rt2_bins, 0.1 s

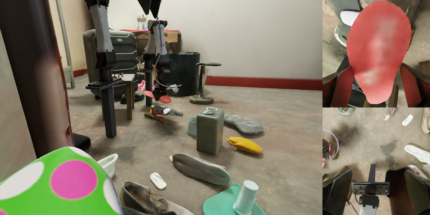R 270 -317 609, 47 1 -88, 1 -100 -1, 87. L 177 59 155, 6 23 -97, -25 -94 -24, 72. Camera 545 -1024 490, -30 89 -34, 95 32 0

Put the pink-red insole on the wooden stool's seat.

0 128 128 128 128 128 128 0 122 126 146 123 134 117 161
